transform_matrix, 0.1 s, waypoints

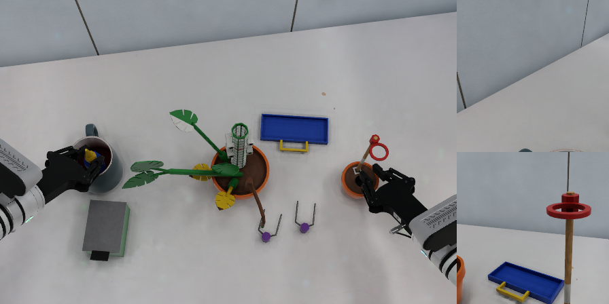R 394 -260 72, 84 35 -42, 38 -92 -2, 21. L 472 221 91, 61 -54 -57, -67 -75 0, 27. Camera 102 23 1030, 35 -4 -94, -11 -99 0
right matrix: 0.395 0.381 0.836 0.394 0.144 -0.924 0.354 -0.260 0.907 -0.019 -0.420 0.072; gripper: 0.021
left matrix: 0.427 -0.666 0.611 0.472 -0.384 -0.746 -0.545 0.221 0.819 -0.002 -0.574 0.091; gripper: 0.027

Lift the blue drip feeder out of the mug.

right matrix: 0.444 0.457 0.771 0.381 0.196 -0.889 0.414 -0.287 0.874 -0.033 -0.484 0.092; gripper: 0.022
left matrix: 0.432 -0.667 0.607 0.474 -0.389 -0.745 -0.541 0.220 0.814 -0.002 -0.581 0.092; gripper: 0.000
